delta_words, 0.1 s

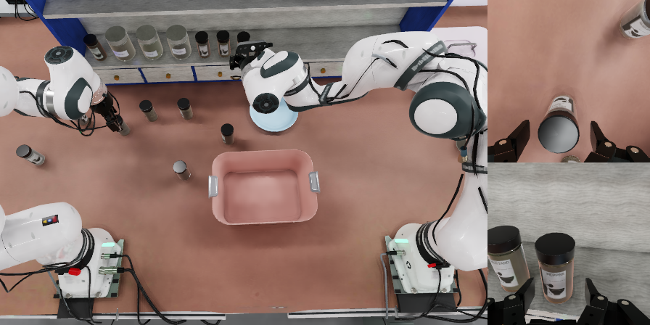R 4 873 738, -16 45 88, 99 0 17, 62. L -456 964 517, 1 100 1, -41 0 91, 72. Camera 1045, -1 94 35, 100 1 0

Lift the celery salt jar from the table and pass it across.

R right 7 up 4 near 9 tipaway 0 open 1 L right 1 up 1 near 2 tipaway 0 close 1
